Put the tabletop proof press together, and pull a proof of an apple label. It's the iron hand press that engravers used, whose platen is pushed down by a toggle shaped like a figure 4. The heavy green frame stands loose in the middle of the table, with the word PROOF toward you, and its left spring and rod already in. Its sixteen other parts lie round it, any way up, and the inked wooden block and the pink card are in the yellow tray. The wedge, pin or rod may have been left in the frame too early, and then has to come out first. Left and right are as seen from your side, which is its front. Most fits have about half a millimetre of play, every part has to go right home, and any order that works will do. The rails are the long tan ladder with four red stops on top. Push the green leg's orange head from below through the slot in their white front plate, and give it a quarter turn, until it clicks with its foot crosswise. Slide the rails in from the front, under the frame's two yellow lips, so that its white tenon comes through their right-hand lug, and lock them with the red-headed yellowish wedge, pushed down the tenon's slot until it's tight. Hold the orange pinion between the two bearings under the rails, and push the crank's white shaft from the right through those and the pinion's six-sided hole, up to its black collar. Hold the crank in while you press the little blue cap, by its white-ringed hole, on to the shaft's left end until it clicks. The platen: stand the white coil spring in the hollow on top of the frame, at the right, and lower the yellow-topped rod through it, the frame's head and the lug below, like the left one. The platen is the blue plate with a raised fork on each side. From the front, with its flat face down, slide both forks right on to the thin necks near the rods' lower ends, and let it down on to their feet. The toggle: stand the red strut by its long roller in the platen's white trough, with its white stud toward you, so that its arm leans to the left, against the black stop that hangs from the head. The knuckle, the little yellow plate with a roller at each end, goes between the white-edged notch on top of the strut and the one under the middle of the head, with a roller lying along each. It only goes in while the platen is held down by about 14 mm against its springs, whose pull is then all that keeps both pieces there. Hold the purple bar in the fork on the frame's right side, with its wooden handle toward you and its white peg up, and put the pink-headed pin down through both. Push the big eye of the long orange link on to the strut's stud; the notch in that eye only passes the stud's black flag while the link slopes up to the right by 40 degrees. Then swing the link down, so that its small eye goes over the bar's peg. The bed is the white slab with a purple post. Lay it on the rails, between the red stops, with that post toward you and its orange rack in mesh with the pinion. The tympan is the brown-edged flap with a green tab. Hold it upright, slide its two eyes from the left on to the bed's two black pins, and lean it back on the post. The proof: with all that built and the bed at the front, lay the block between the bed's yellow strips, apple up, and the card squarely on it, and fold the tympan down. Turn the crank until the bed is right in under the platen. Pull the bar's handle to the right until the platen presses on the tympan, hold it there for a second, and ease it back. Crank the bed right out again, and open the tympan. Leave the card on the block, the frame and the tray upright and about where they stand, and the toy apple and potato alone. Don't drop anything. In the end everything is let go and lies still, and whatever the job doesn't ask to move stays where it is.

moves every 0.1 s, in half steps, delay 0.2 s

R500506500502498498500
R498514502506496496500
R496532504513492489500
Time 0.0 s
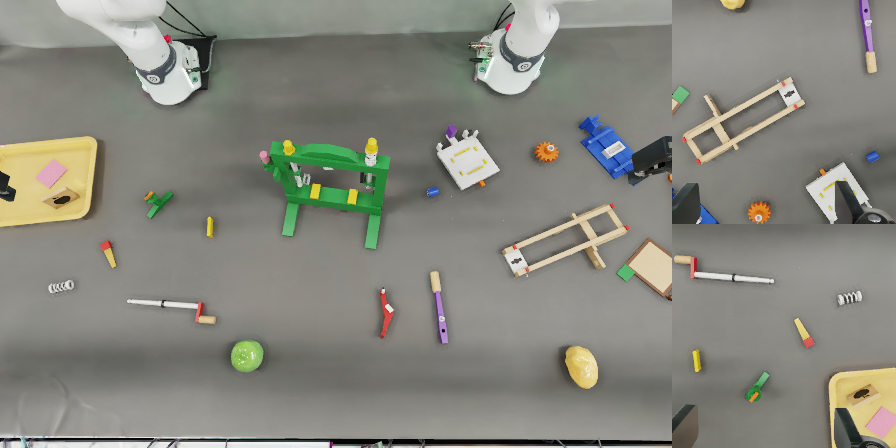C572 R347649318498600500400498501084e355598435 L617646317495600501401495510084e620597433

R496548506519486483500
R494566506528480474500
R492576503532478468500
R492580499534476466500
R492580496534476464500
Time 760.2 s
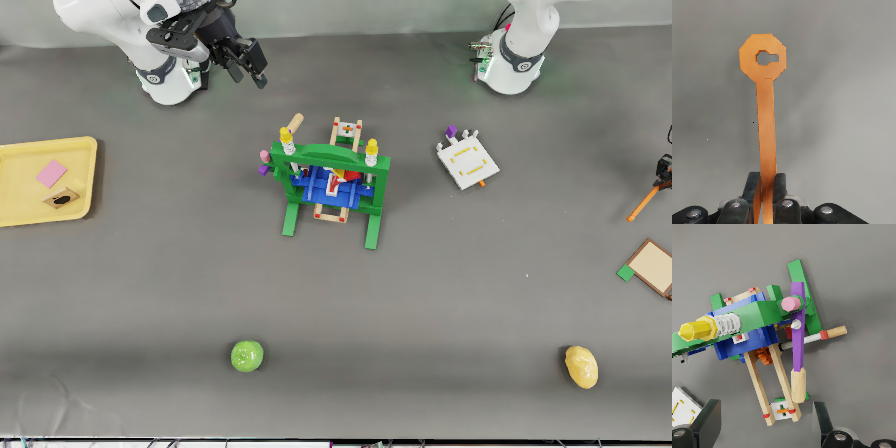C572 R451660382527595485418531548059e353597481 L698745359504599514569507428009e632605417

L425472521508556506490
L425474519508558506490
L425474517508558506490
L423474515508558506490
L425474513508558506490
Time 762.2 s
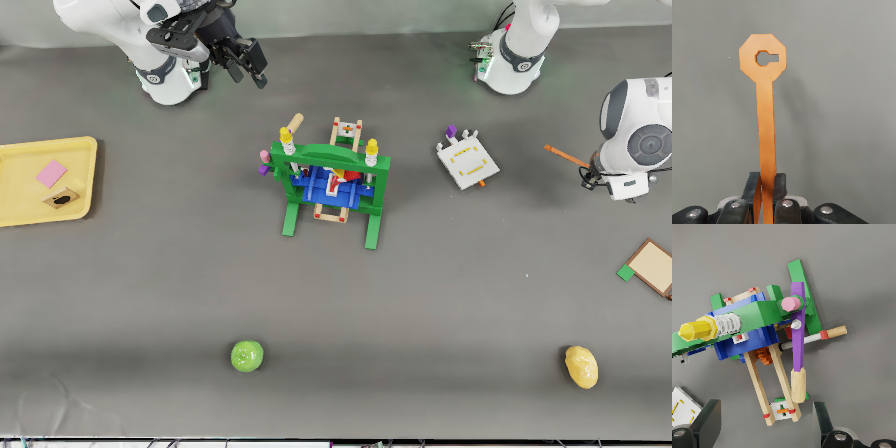C572 R451660382527595485418531548059e353597481 L653739368530591530447542427009e622596435

L449468513514558501490
L449468511516556501490
L451470511516556501490
L451470511516558499490
L453470511514558499490
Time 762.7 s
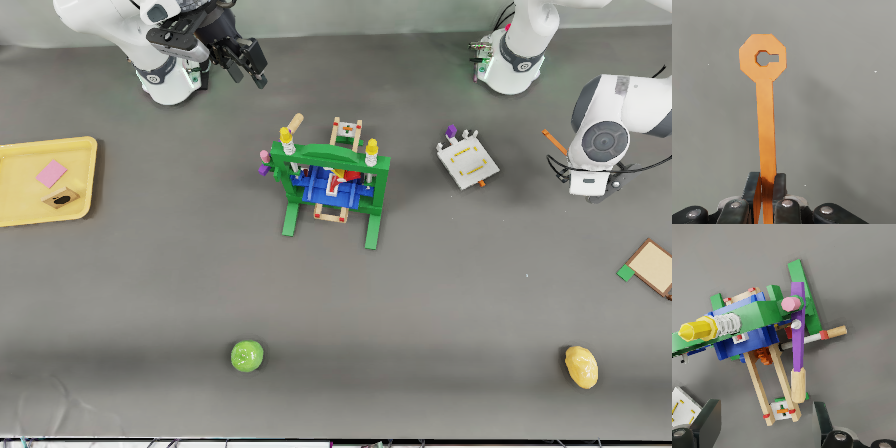C572 R451660382527595485418531548059e353597481 L644736370540587529426549453009e620595438

L453468511514558499490
L453468511516558499490
L453466509516556499490
L455466507516556497490
L456466505518556495490
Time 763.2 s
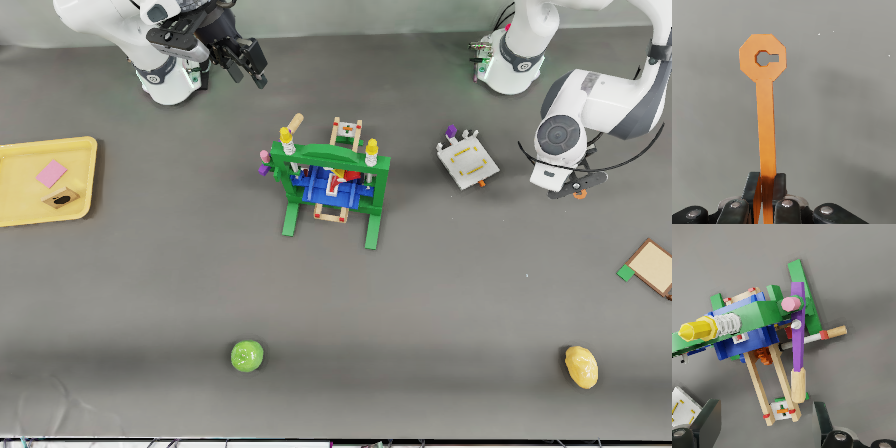C572 R451660382527595484418531548059e353597481 L635734371550583524417554486009e617595440

L456466505518556495490
L456466503518556495490
L456464501518556493490
L458464501518558493490
L456464499518558493490
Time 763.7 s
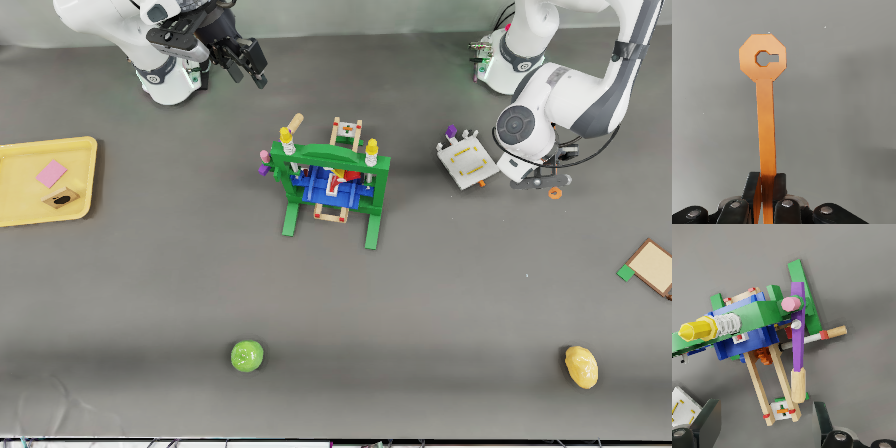C572 R451660382527595484418531548059e353597481 L627731372559579518420556520009e615595441

L456464499518556493490
L456462499518556493490
L456462497519556491490
L454460495517556489490
L452460495517556487490
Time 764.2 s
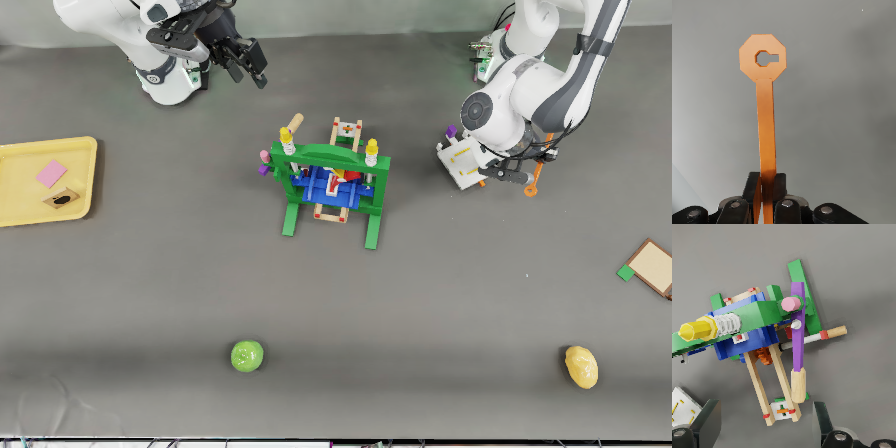C572 R451660382527595484418531548059e353597481 L618728372567574507434555552009e612595442

L450460493519554485490
L448460491519554485490
L449460487519554485490
L447460485519554485490
L447462485519554483490
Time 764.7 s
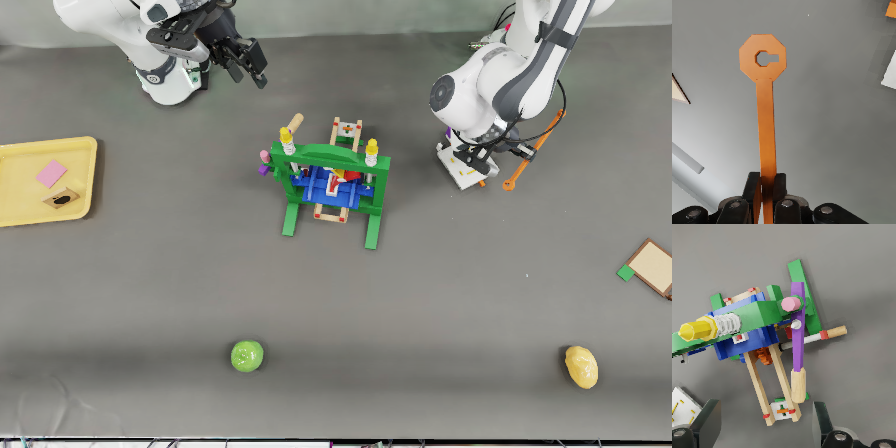C572 R451660382527595484418531548059e353597481 L609725372574567494459551576009e609595444

L445462484519554483490
L441462484517554481490
L439462484517554479490
L435462484517552477490
L431462484518552475490
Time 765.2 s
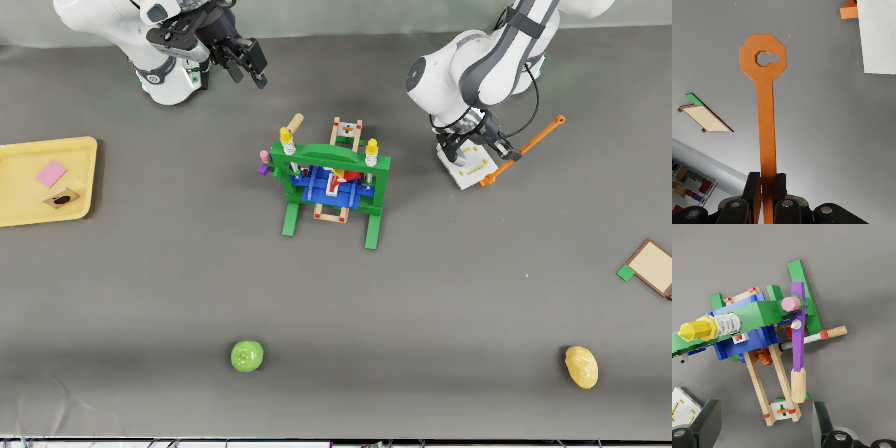C572 R451660382527595484418531548059e353597481 L600720370576562479490543590009e607595446

L433466484515548477490
L439470484513544479490
L447476485511538481490
L465480488509526485490
L471482488507522486490
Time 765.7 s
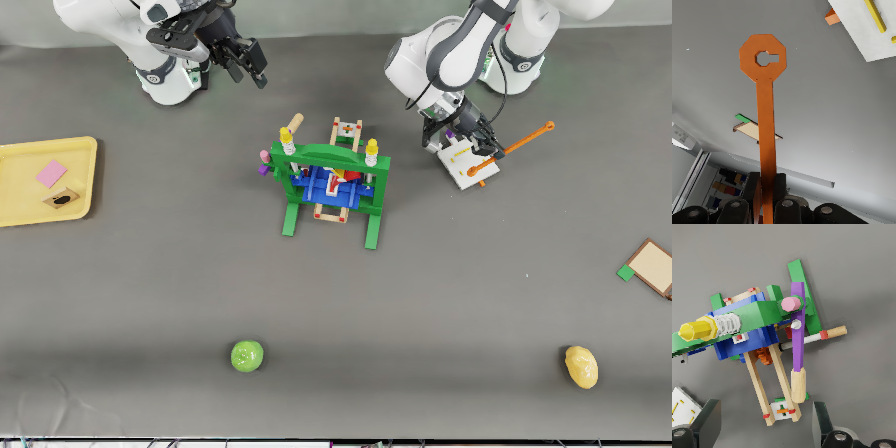C572 R451660382527595484418531548059e353597481 L589716369575555463521533592009e605595447

L473482486507520488490
L471482488507520490490
L471482490505520490490
L471482490505520490490
L471482490505520490490
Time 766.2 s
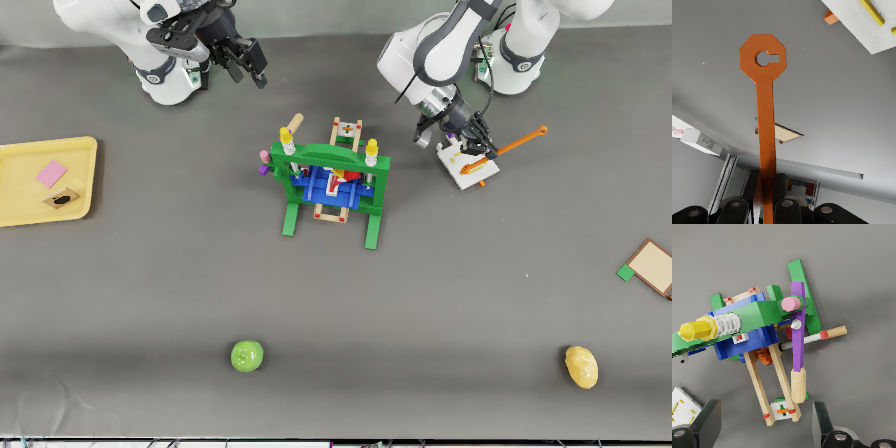C572 R451660382527595484418531548059e353597481 L585714368574552457533527590009e603595447

L472484492505518490490
L478484493503514492490
L484486493502510494490
L488488493500508496490
L489488491500506496490
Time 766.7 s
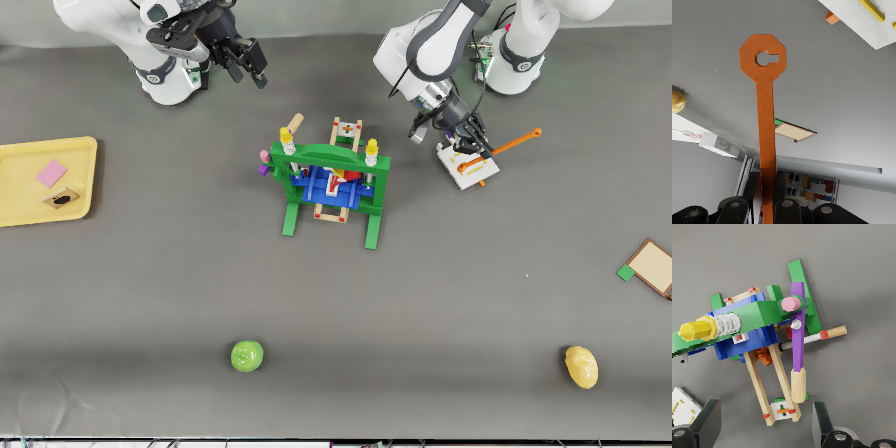C572 R451660382527595484418531548059e353597481 L582713368572550453541524588009e603595448

L489488491500506496490
L490490493500506498490
L494494496
hold
L504500498
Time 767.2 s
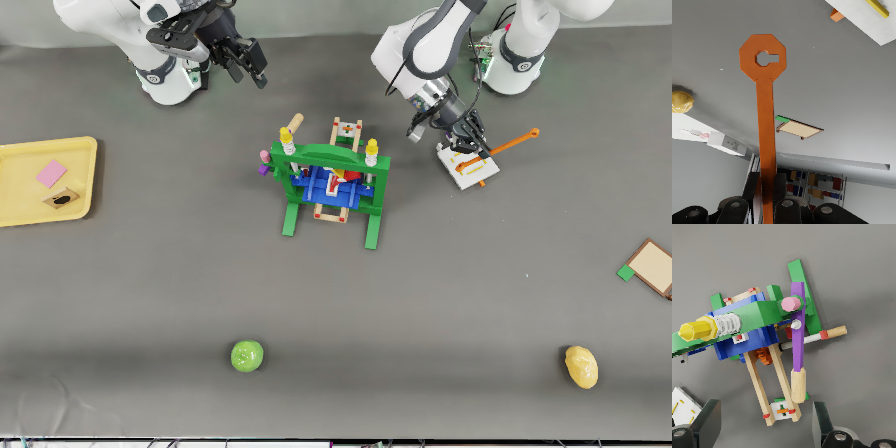C572 R451660382527595484418531548059e353597481 L580712367572549451544523587009e603595448

L506500498
L504500498
hold
hold
L476494500504514492490
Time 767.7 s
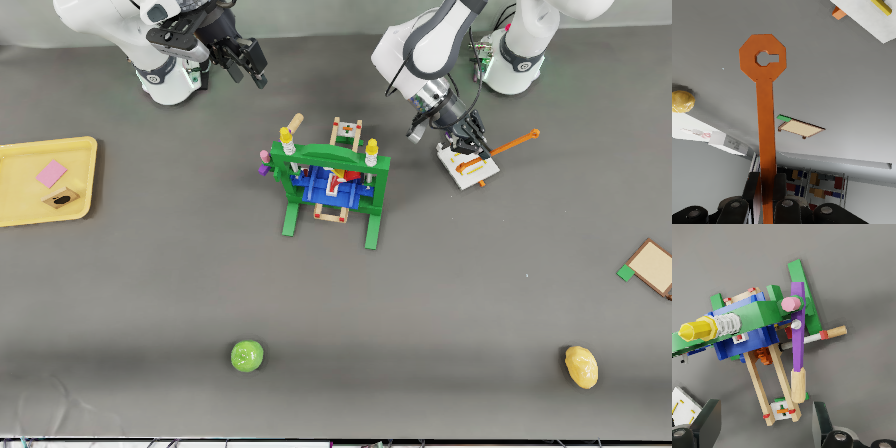C572 R451660382527595484418531548059e353597481 L580712366572549451544523587009e603595448

L454486499509528485490
L434480500509536477490
L422476501510540473490
L416474503508542468490
L414476503508542466490
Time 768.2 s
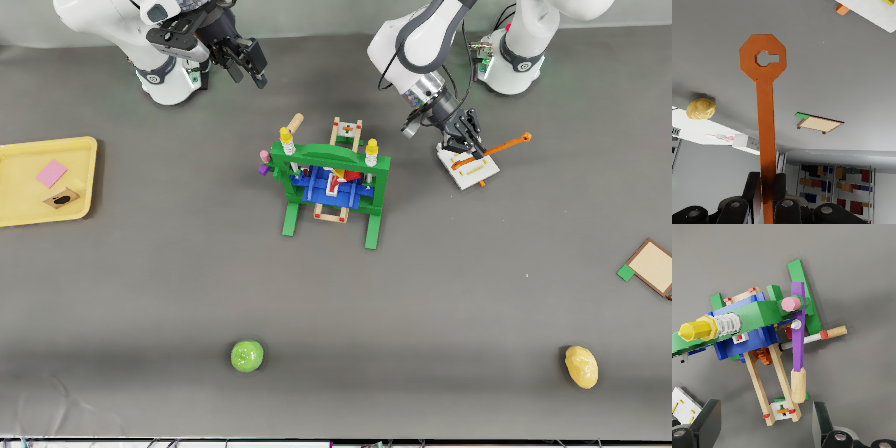C572 R451660382527595484418531548059e353597481 L575709366568546444557515581009e602595449

L414480503508542466490
L416482503508540466490
L416480503506540466490
L414480505506540466490
L411478508504540466490
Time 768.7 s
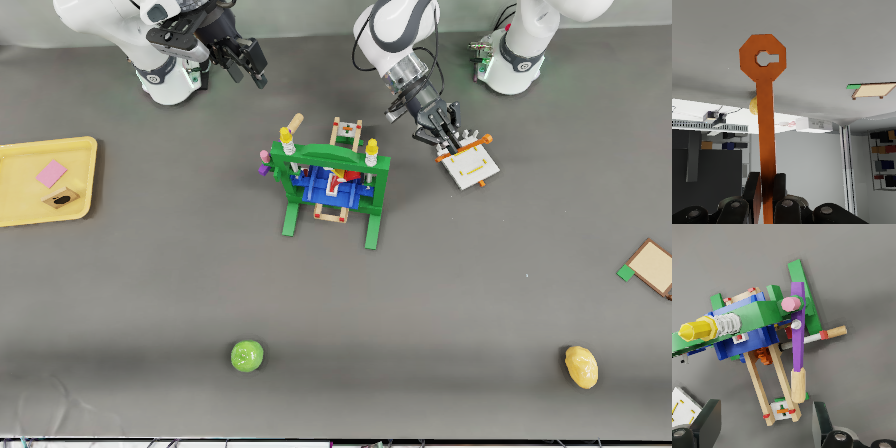C572 R451660382527595484418531548059e353597481 L559704366558537427579498561009e599596450

L409478512502538464490
L407478516500538464490
L405478518498538464490
L403480520496538464490
L403480520496538462490
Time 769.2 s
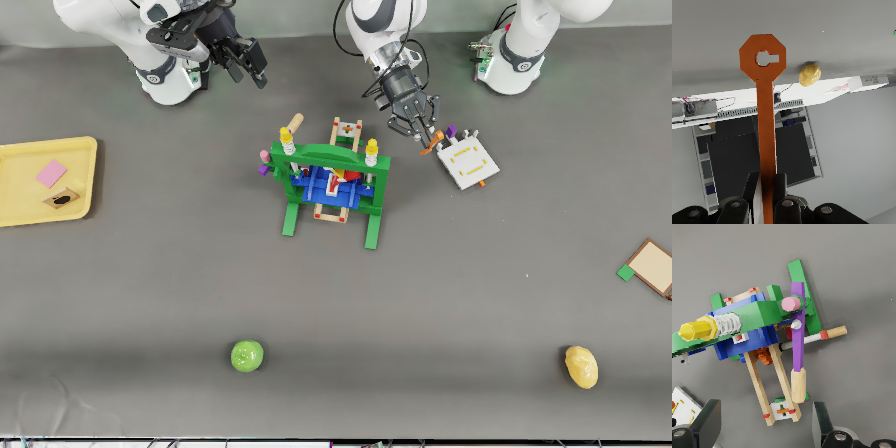C572 R451660382527595484418531548059e353597481 L543699367543528414590478538009e596597450

L403482520496538462490
L405484520494538464490
L405486518492536463490
L405488516490536463490
L403492514488534463490
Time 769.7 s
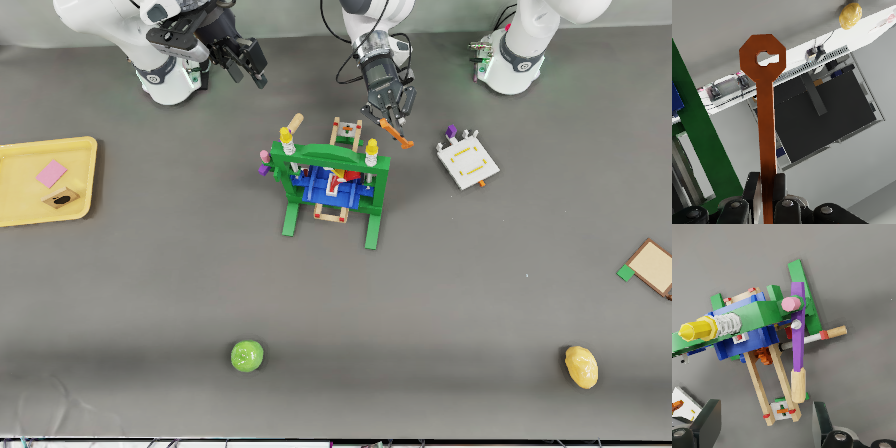C572 R451660382527595484418531548059e353597481 L524694370523517404589457514009e592598451

L403496514486534463490
L403498512484534463490
L405500512484532465490
L431504510488522475490
L439504506489520477490
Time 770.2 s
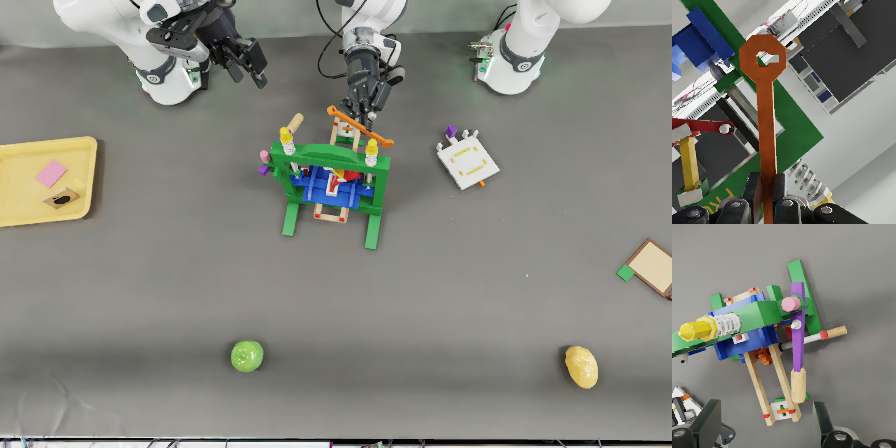C572 R451660382527595484418531548059e353597481 L506690372502506400578437497009e588600450

L444502502491518479490
L448502501491518481490
L456504493495514484490
L463508488497510488490
L469512484499508490490
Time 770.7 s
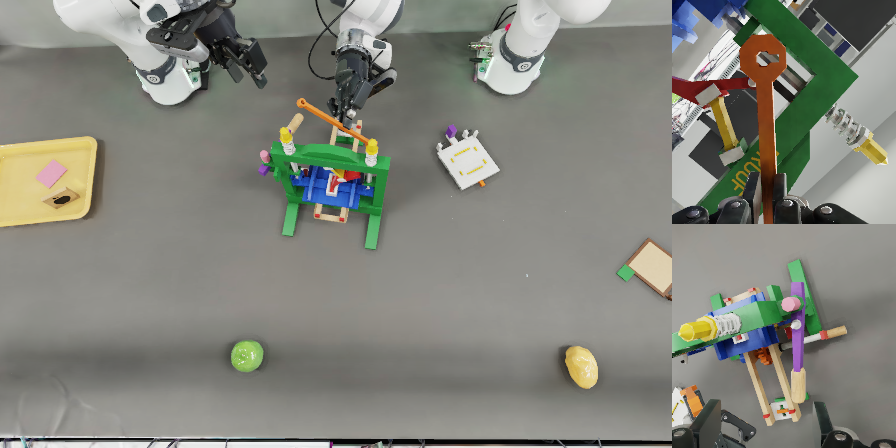C572 R451660382527595484418531548059e353597481 L495689373488499401568427492009e585601448

L475514486501506492490
L481516485502504494490
L485516481
L487516479
L489516479
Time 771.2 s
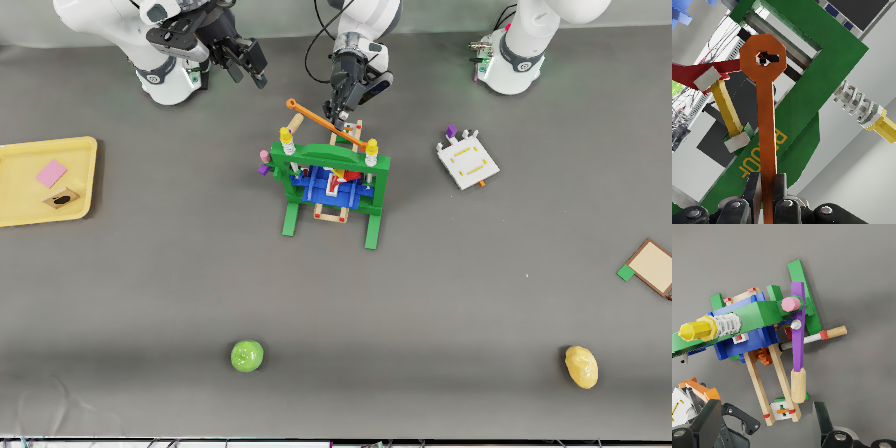C572 R451660382527595484418531548059e353597481 L491688371484497401564423492009e584602447

L489516481
L489516481
L491516485
L493516490
L493518492
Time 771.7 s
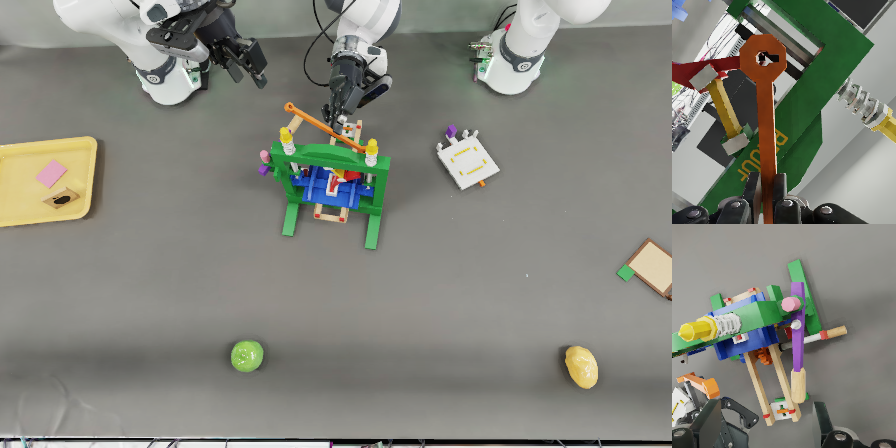C572 R451660382527595484418531548059e353597481 L490688368484497401563423492009e583602446

L492516494
L492516494
L494514494
L496510496
L496504500
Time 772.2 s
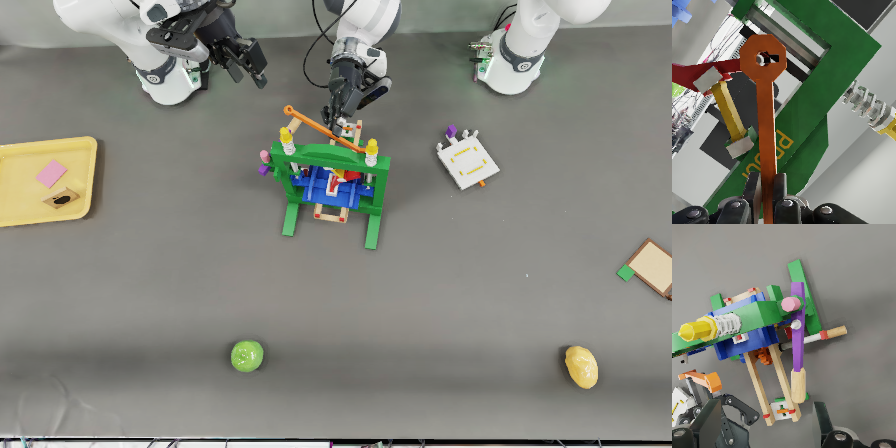C572 R451660382527595484418531548059e353597481 L490689367483498401563423491009e583603446

L498500502
L498498504
L500498504
L500498504
hold
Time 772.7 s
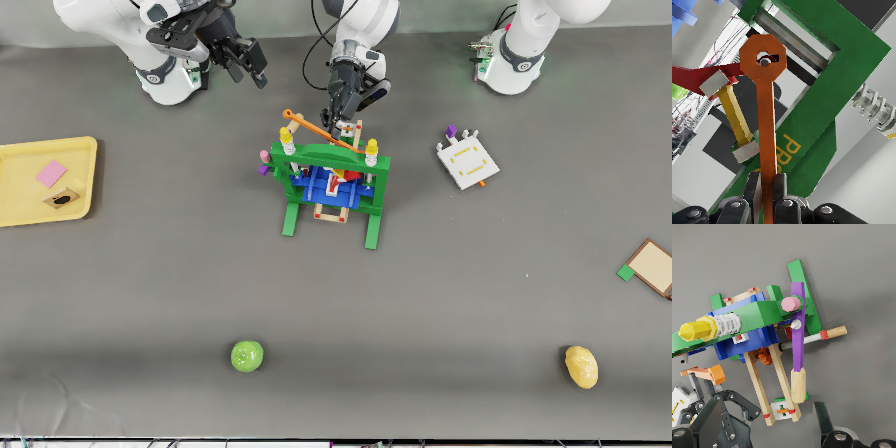C572 R451660382527595484418531548059e353597481 L489690367483499401563423490009e582603445

hold
L504498498
L504498498
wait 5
L500498500
L500498496500502500490
L498498494
L497496492498504500490
L497498490
L497500490
L499502492
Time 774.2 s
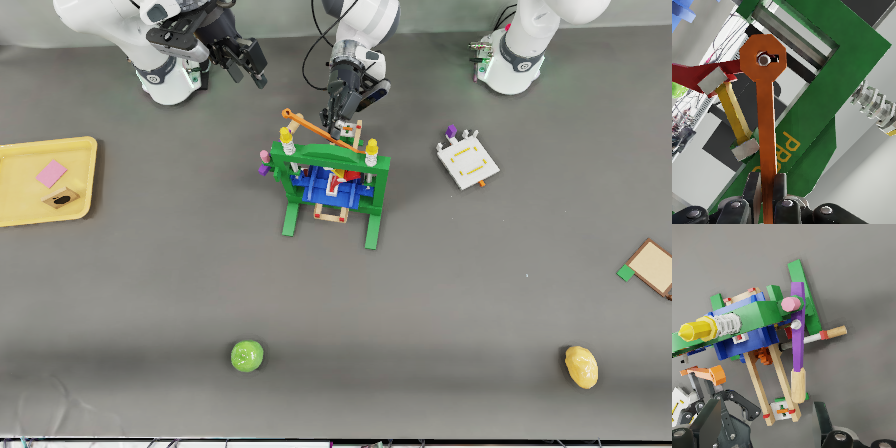C572 R451660382527595484418531548059e353597481 L489690366483498402563423490009e582603445

L498502494
L498504496
L498504496
L498504496
L500502496
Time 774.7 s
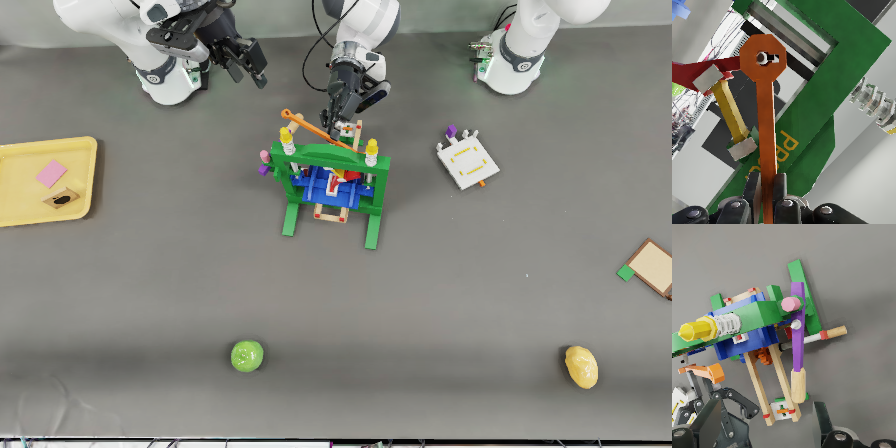C572 R451660382527595484418531548059e353597481 L489690366482498402562422490009e582603445

hold
hold
hold
hold
hold
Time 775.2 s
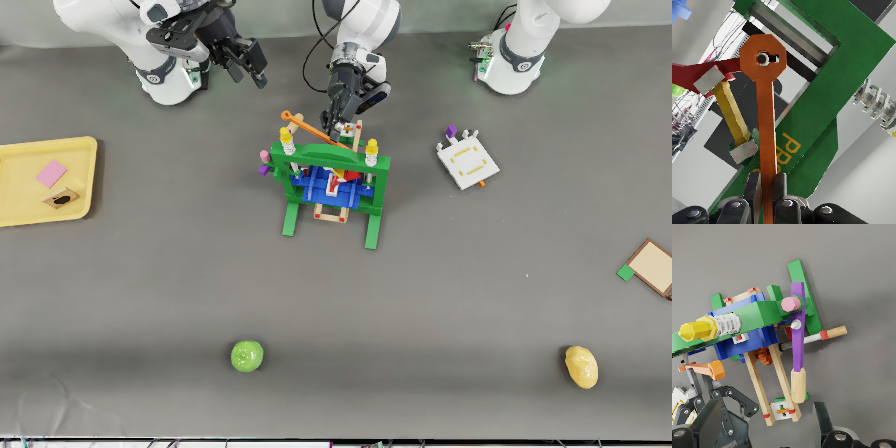C572 R451660382527595484418531548059e353597481 L489690365482498402562422490009e582603445

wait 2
L498500502
L498500500
L498502500
L496502496
L497502492
L495502488
L495502484
L495502480
L493502478
L493500478
